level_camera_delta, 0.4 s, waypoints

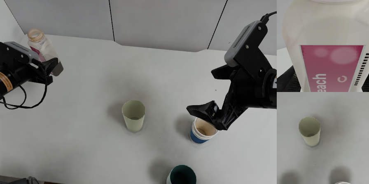R 139 385 229, -57 71 41, 59 0 81, 99. L -270 496 407, 43 36 83, 89 0 -46, 57. Camera 717, 0 86 51, 100 0 0

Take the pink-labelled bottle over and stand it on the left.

R500500500500500500501 L395538546498468499494
